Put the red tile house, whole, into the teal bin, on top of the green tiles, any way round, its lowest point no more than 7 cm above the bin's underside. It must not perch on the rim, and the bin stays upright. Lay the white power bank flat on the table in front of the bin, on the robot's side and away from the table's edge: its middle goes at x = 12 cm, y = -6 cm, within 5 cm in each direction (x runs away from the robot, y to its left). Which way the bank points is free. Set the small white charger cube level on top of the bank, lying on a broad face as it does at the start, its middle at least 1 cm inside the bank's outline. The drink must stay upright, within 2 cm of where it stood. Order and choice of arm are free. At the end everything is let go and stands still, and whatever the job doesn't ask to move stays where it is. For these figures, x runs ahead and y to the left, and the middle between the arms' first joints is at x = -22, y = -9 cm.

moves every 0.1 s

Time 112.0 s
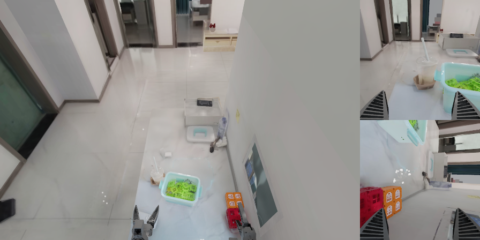C546 R570768334502539592500408539119e536701186 L443776350504536593600499496119e440721187

R500493504503500500500e501502500
R499474515510500500500e505506499
R498449527519500500500e510513498
R497426532527500500500e515519498
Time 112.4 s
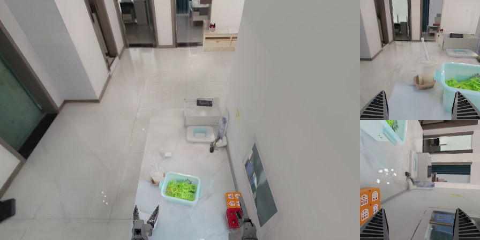C546 R570753341502520598500402520119e538704185 L443776350504536593600499496119e440721187

R497412527531500500500e518522498
R496405518533500500500e519524500
R495407506533500500500e519524501
R496418496529500500500e517522502
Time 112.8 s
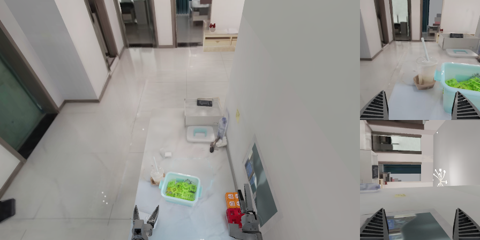C546 R569715347503474597500403474119e545712185 L443776350504536593600499496119e440721187

R497437491523500499500e514518502
R497462493514500499500e509512502
R498486497505500500500e504506501
R500497499
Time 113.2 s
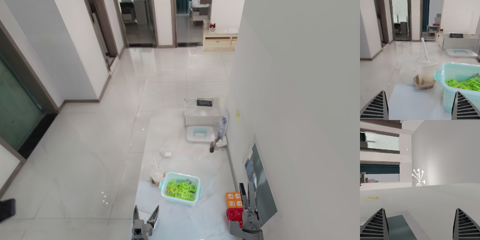C546 R568702345502458591499409458119e548716186 L443776350504536593600499496119e439721187

hold
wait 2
L499503500499505502500
L498505499498509504500
L498508499496513505500
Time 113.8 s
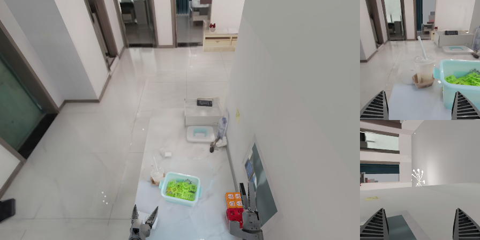C546 R568702345502458591499409458119e548716186 L442777349510539592599503488119e435721187

L498510499496516506500
L499510500496517507500
L498510500495517507500
L498509500495517507494
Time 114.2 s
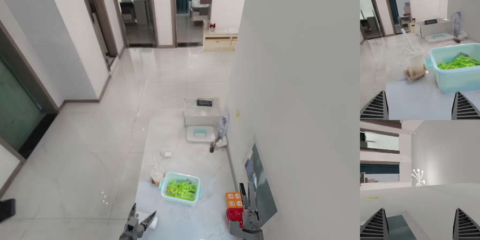C546 R568702345502458591499409458119e548716186 L440781349527546584593511464117e422723192

L498509500496517507494
L498509500496517507500
L497509500496517507500
L497509500496517507500
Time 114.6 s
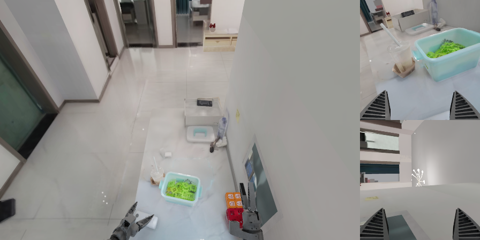C546 R568702345502458591499409458119e548716186 L439785348541555573580517443113e407723201

L497508500496517507500
L498506500496517507500
L497506500496517507500
L497507501496518507495
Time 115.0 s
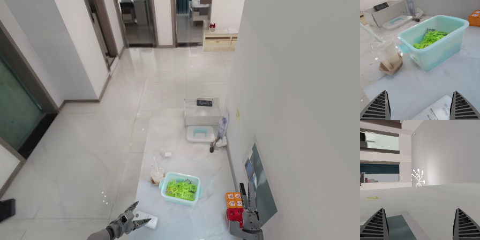C546 R568702345502458591499409458119e548716186 L438788347551564558562520424111e394720212

L497507501497518507495
L495506501497517508500
L494506501496517508500e473479538
L495506501496517508500e474475541
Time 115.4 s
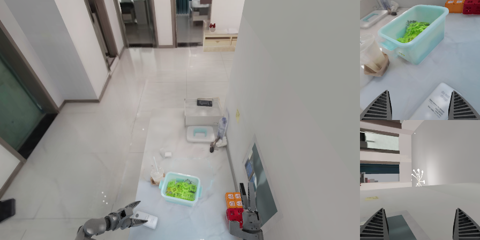C546 R568702345502458591499409458119e548716186 L436791347556572541540520411107e383715227

L496508499496518508500
L496508498496518508500
L494507500496517508500
L494507501497517508495e488470545
